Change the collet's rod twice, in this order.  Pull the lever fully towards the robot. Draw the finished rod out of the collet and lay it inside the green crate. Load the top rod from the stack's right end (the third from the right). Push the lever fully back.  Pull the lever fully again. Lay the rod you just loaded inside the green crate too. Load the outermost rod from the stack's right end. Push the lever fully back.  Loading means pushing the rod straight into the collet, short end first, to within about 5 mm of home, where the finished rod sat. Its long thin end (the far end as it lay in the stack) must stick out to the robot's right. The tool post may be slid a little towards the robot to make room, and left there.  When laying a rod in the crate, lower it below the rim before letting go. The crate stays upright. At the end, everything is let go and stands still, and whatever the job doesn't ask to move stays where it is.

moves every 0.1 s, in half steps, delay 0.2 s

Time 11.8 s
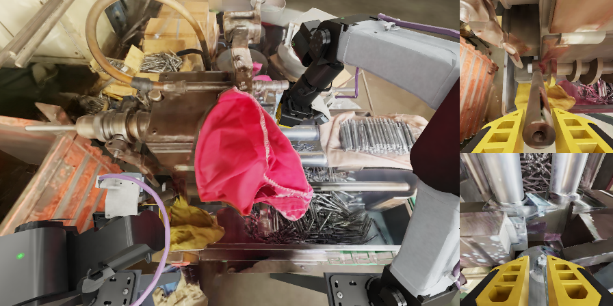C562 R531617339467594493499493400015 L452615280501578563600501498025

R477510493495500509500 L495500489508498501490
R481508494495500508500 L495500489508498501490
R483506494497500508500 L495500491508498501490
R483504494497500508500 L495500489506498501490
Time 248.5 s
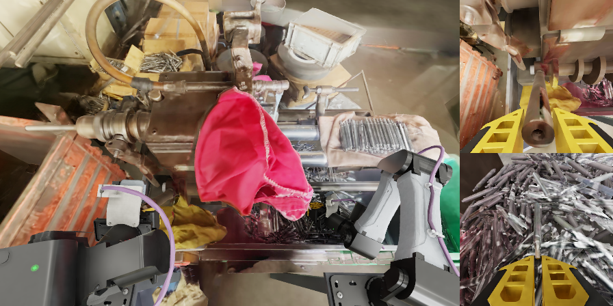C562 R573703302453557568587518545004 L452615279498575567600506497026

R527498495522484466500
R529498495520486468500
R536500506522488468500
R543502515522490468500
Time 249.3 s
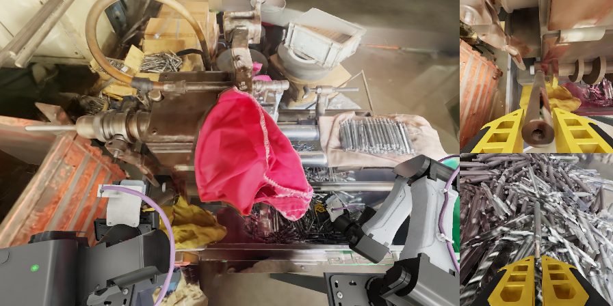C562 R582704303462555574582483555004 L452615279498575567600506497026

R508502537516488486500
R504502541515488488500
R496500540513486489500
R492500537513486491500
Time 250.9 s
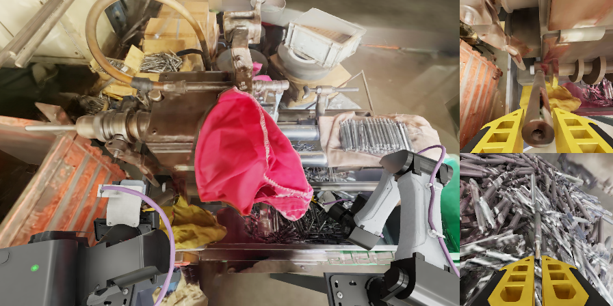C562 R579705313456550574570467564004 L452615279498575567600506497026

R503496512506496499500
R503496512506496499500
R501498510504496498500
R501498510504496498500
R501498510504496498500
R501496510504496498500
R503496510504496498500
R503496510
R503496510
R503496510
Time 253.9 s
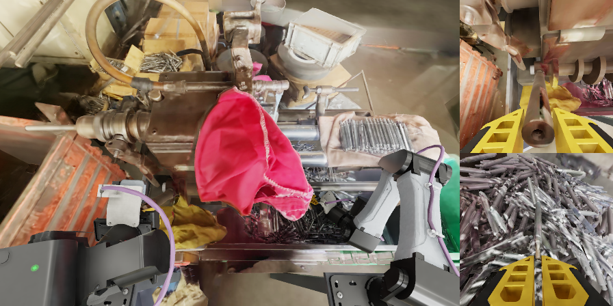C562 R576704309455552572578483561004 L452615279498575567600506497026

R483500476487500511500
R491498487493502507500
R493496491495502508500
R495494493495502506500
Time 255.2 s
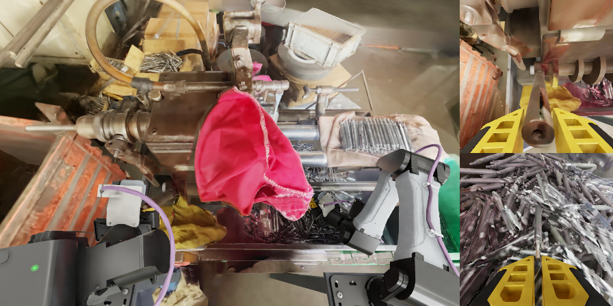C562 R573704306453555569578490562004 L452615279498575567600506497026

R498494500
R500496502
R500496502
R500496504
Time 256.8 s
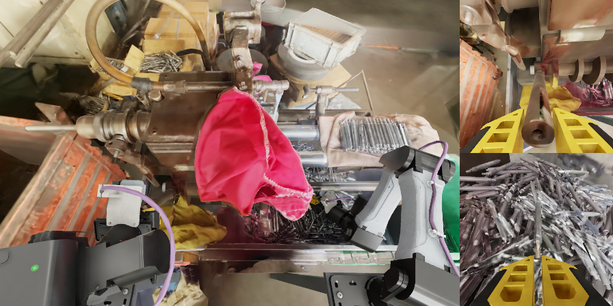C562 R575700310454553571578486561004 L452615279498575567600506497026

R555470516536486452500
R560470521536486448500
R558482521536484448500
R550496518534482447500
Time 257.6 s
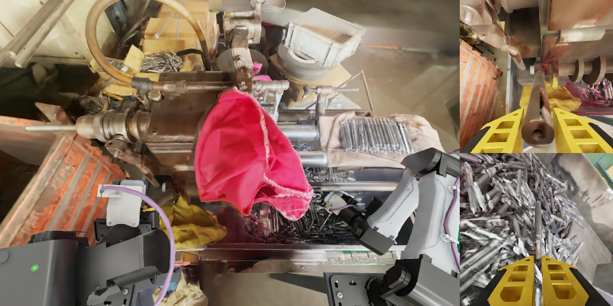C562 R588697313465549579555442560004 L452615279498575567600506497026

R487510527516480480500
R481510528513482487500
R484510518509488491500
R487510511509490495500
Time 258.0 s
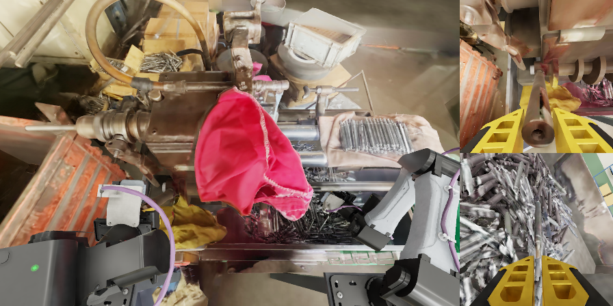C562 R587699317463547580543433560004 L452615279498575567600506497026

R489508509507492495500
R489510507507492495500
R488508503504492496500
R488510499502494498500
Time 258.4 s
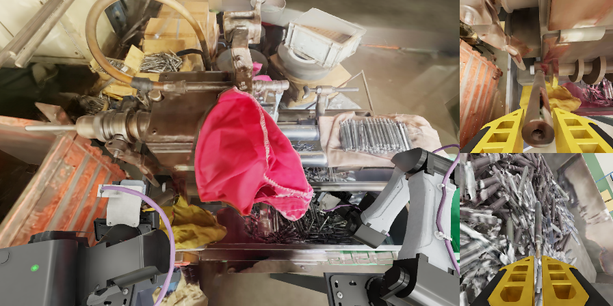C562 R585700317460547579541432561004 L452615279498575567600506497026

R490510497500494498500
R490510499502494498500
R490510499502494498500
R492510499502494498500
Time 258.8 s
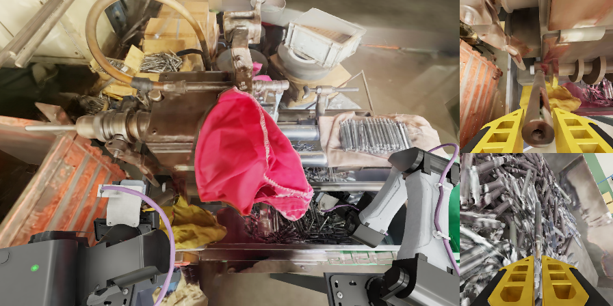C562 R584700317459547578541433562004 L452615279498575567600506497026

R494508501502494496500
R496508502502496496500
R498508502
R498508502
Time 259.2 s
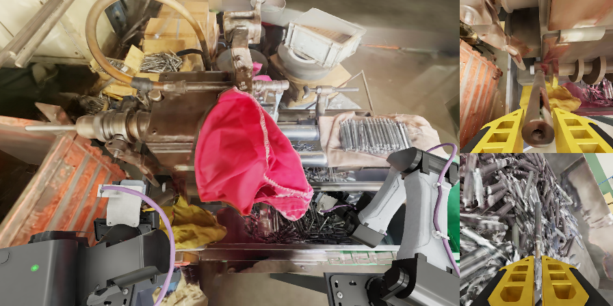C562 R583701317458547578540433562004 L452615279498575567600506497026

R500508502
R500508502
R500508502
R500508502
R500508502
R498506502
R498504500
hold
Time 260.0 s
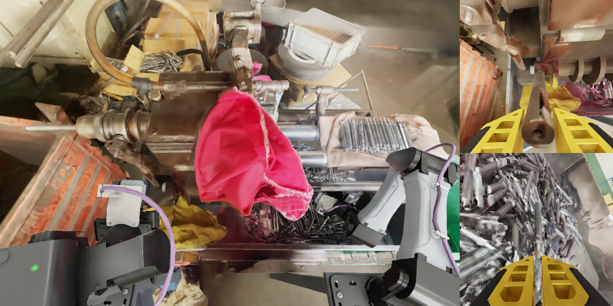C562 R583701317458547578539432562004 L452615279498575567600506497026

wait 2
R500504498
R498506496
R497508494498500502500
R497508494
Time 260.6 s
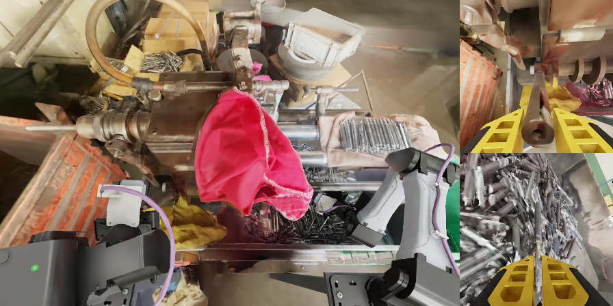C562 R583702317458547578538432562004 L452615279498575567600506497026

R498506496
R497506494
R497506494498500502500
R498504496
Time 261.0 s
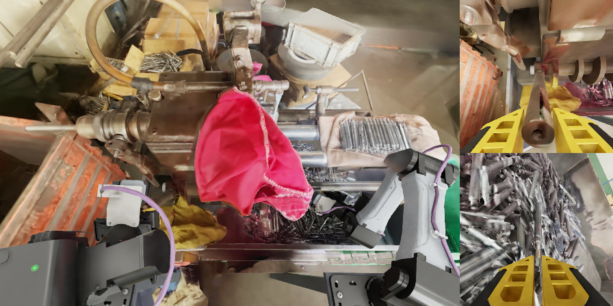C562 R582703316458548577539433563004 L452615279498575567600506497026

R493500487496500504500
R487500476493498505500
R485500474491498505500
R481500472491498505500
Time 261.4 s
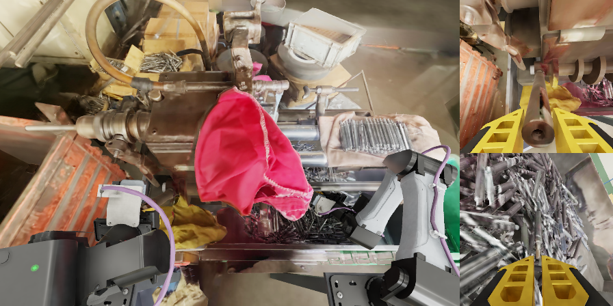C562 R582703315457548577539433563004 L452615279498575567600506497026

R481500472491498507500
R479500468489498507500
R477500467489498507500
R477500469489498507500
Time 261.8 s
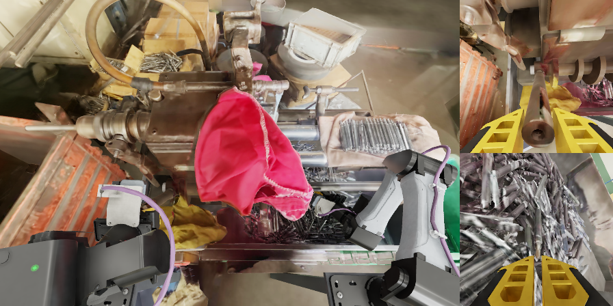C562 R581703314457549576539434564004 L452615279498575567600506497026

R477500471489496507500
R479500472489498507500
R481500474491498507500
R481500474491498505500
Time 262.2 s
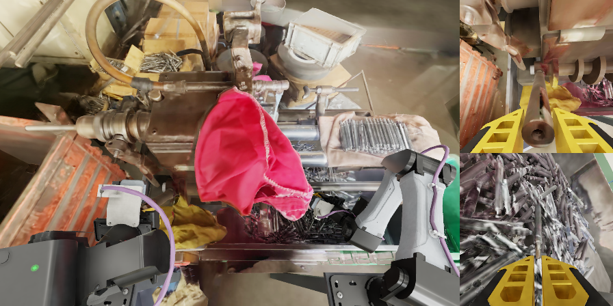C562 R579703311455550574540437567004 L452615279498575567600506497026

R484500478493498505500
R486500480493498505500
R491500489496498504500
R494500495498498502500
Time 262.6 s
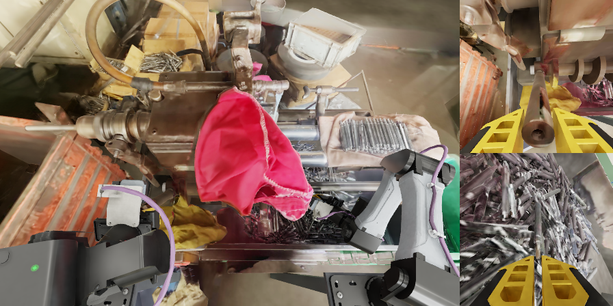C562 R578703310454551573540438568004 L452615279498575567600506497026

R494502495
R494502495
R494502495
R494500495
R494500495
R494500495
R496500496
R496500496
R496502496
R496502496
R496502496
R496500496
R496500496
R496500496
R509502495498504502500
R519500494498510502500
R525500495498512502500
R529500495498512502500
R523500496498510502500
R512500497498506502500
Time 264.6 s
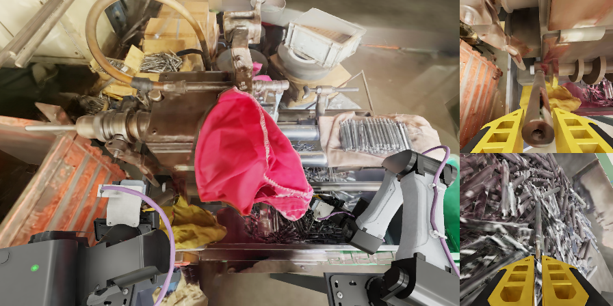C562 R579703309456551574541438567004 L452615279498575567600506497026

R511500507502504498500
R514502518504502496500
R505502529509498495500
R496502536511492493500
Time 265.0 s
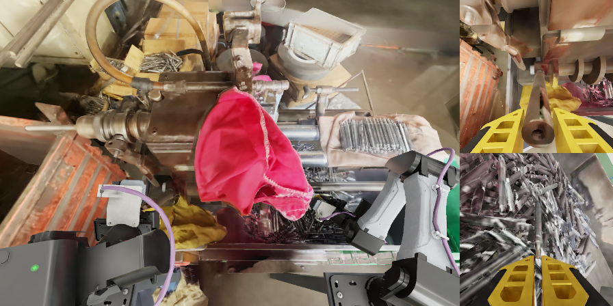C562 R580703310456550574542438566004 L452615279498575567600506497026

R490500531509492495500
R489500527507492495500
R490500519504494496500
R490500515504494496500
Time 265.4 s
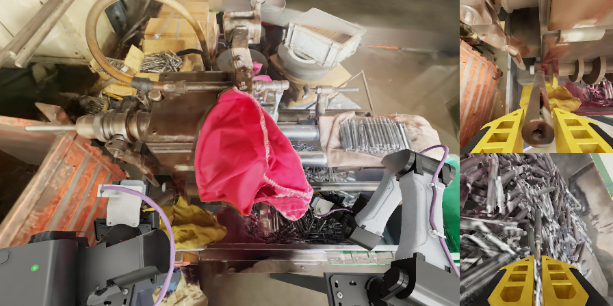C562 R579703314454548575537434565004 L452615279498575567600506497026

R489500511502494498500
R487500509
R487500505502496498500
R488498503500496498500
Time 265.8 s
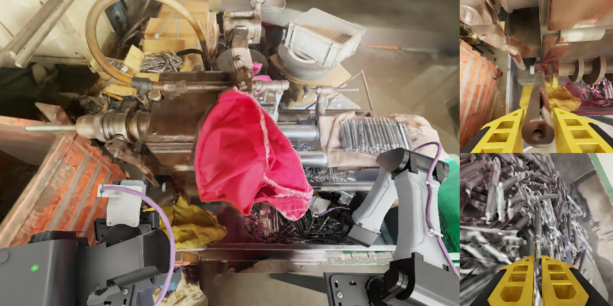C562 R576704315451547573534433566004 L452615279498575567600506497026

R492498503
R494498503500498498500
hold
R504500502
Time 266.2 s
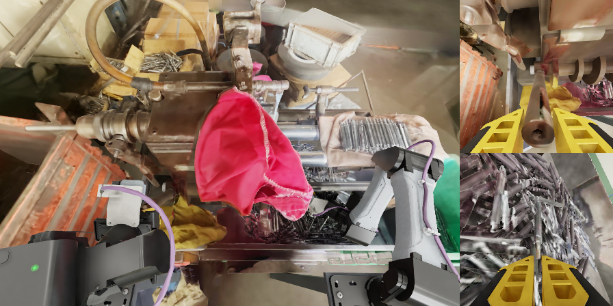C562 R574704315448547571532433567004 L452615279498575567600506497026

R506498503
R506498505
R506498505
R506498505
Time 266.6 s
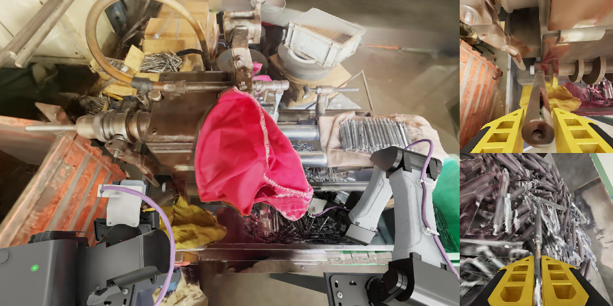C562 R573704315448548571531434568004 L452615279498575567600506497026

R506498505
R506498505
R506498505
R506498505
R506498505
R506498505
R506498505
R518480500495510506500
R531462495488516515500
R525464493483518522500
R516472502481516526500
R498484502481512530500
R487492492476510536500
R483490490476508538500
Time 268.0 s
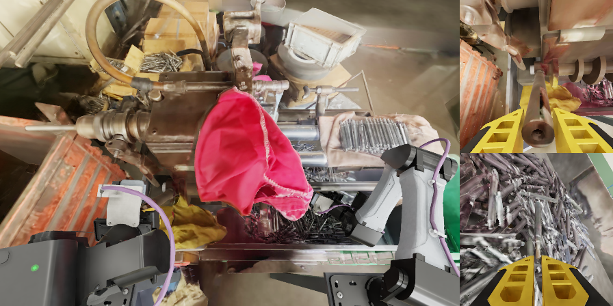C562 R577701314451550572543442569004 L452615279498575567600506497026

R481486490476508538500
R481484492476508538500
R481482492476508538500
R481482492475508540500
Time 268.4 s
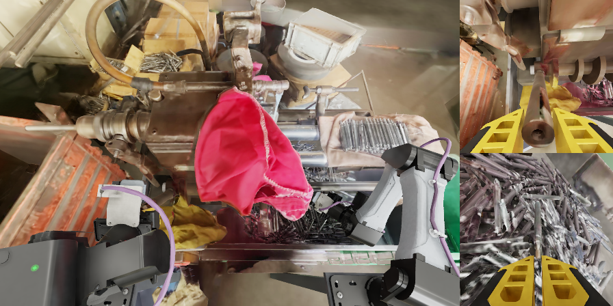C562 R575702312449551569553456572004 L452615279498575567600506497026

R479482490475508540500
R479482490475508540500
R479482490475508540500
R481480492475508540500
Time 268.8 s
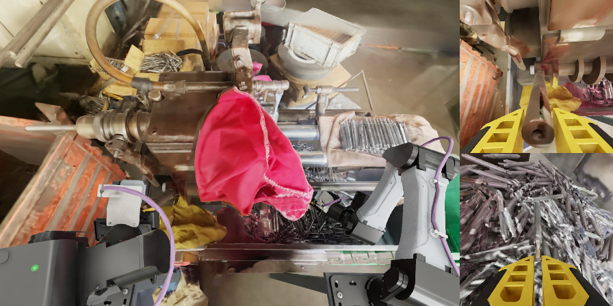C562 R574702311446552566561470573004 L452615279498575567600506497026

R481478492476508538500
R481478494474508537500
R481476492474508537500
R483478494476508538500
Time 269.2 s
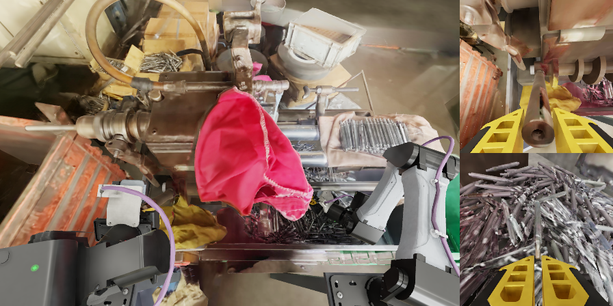C562 R572701309442552563569489572004 L452615279498575567600506497026

R482478496476508538500
R484478500476508538500
R487478505478508538500
R489476509478508536500
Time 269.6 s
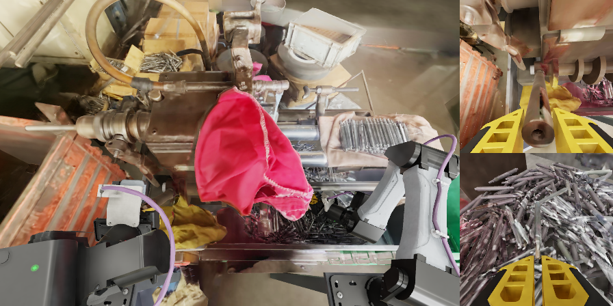C562 R570701307439552560573507568004 L452615279498575567600506497026

R489476509478508536500
R489476509478508536500
R489476509478508536500
R489476509478508536500
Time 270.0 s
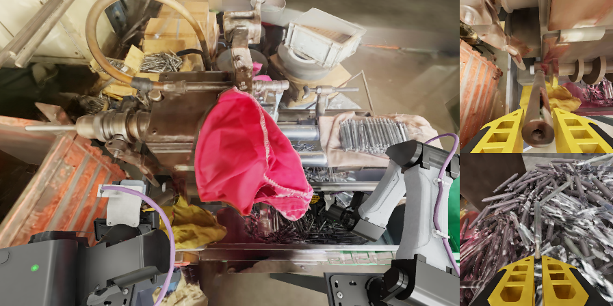C562 R568700307436551558575524562004 L452615279498575567600506497026

R489474509478508536500
R489472509478508534500
R489472509478508534500
R491472509478508534500
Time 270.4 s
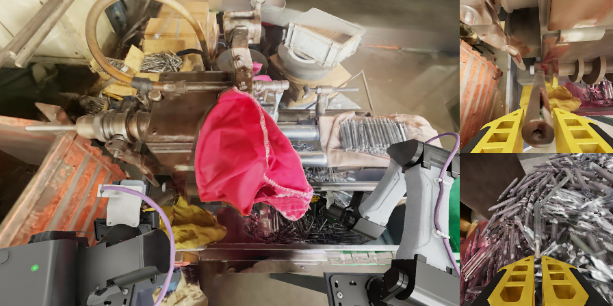C562 R567699306433550555574540554004 L452615279498575567600506497026

R489472509476508536500
R491472511476508536500
R491472511476508534500
R481486504481504530500
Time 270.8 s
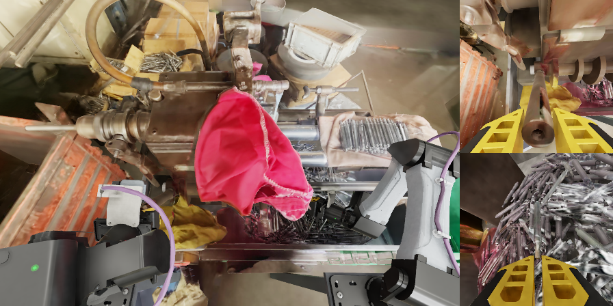C562 R566698305430549553571555544004 L452615279498575567600506497026

R474498497483500526500
R474502495490498521500
R474502499492498521500
R475500503492498521500
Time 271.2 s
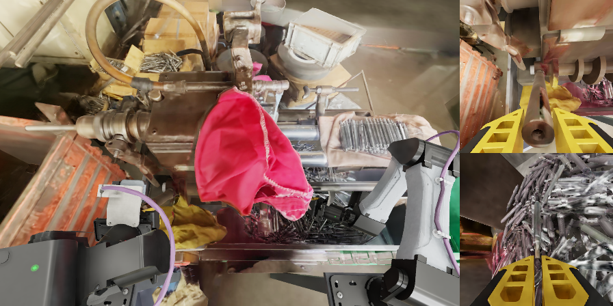C562 R565698306428547551568564536004 L452615279498575567600506497026

R477498506494498521500
R479494510494498519500
R481494510496498518500
R483494510496498518500
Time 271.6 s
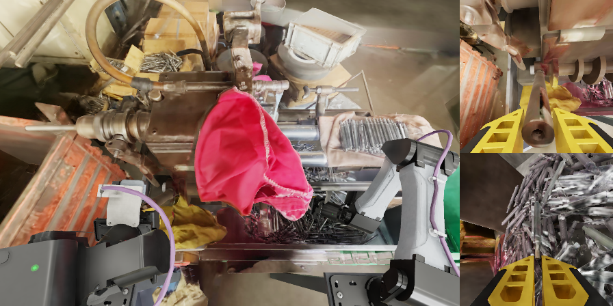C562 R563699308426546549565568534004 L452615279498575567600506497026

R483494512498498516500
R483496510496498514500
R483498508494498513500
R483498506495498511500
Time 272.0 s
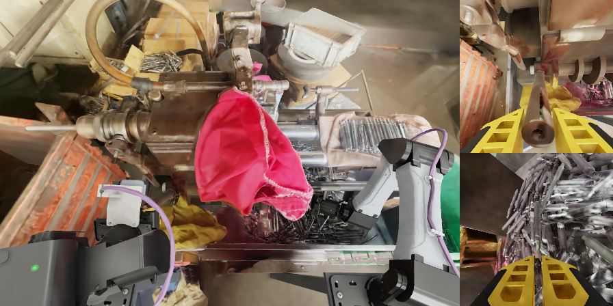C562 R562699311425545549563570532004 L452615279498575567600506497026

R488498501497498512500
R488498497497498510500
R491498495499498508500
R491498493499498508500
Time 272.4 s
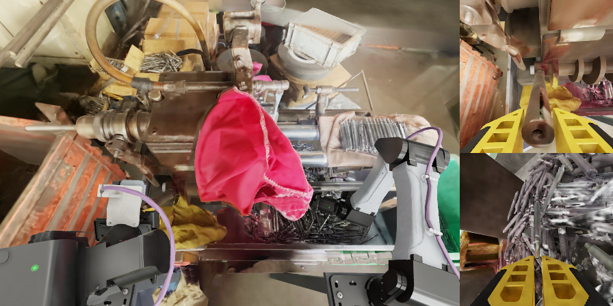C562 R561700312425545548562572531004 L452615279498575567600506497026

R491498493499498508500
R491498493499498508500
R491498493499498508500
R491498493501498508500
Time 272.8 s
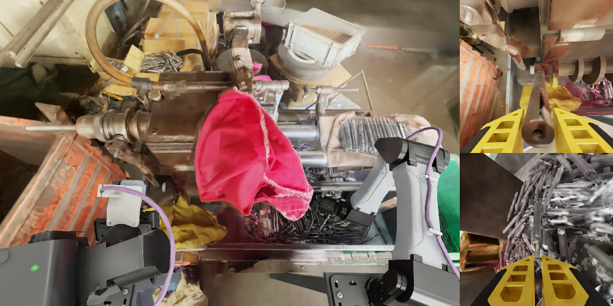C562 R561700312425545548562572530004 L452615279498575567600506497026

R491498493501496508500
R491498493501496508500
R491498493501496508500
R489498491499496508500
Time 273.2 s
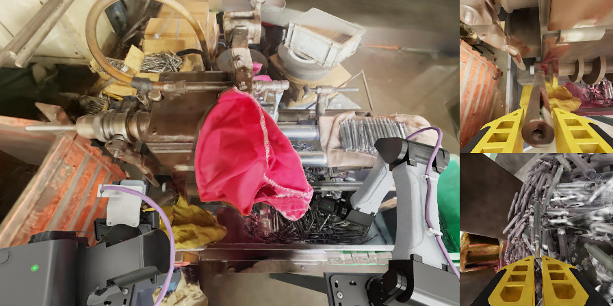C562 R561700312425544548562573530004 L452615279498575567600506497026

R489498491499496508500
R485496488501494508500
R483496488503492510500
R481496488505492511500
R479498486507490509500
R480498484505490509500
R485496490507492509500
R490494497508494505500
R494496501506496503500
